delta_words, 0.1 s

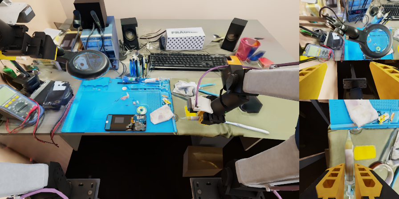R 198 513 318, -37 92 14, 4 -13 99, 16. L -308 244 339, -1 89 46, 100 1 -1, 93. Camera 560, 0 78 62, 100 0 0

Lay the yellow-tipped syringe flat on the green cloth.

R close 16 L right 0
